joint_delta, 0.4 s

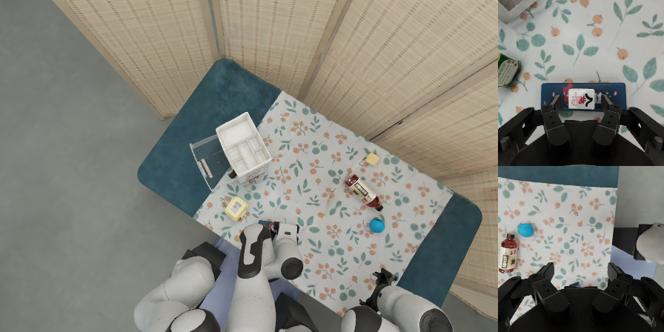R joints 1 -40 0 -154 -1 114 45, 332 -249 316, 0 -2 -100, -100 -2 0, 85. L joints 68 -17 -110 -162 2 171 -113, 332 56 62, 23 17 -96, 40 -91 -7, 63. Camera 316 193 1241, 15 9 -98, 54 -84 0

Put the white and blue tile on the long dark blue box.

L309517697493507451507499
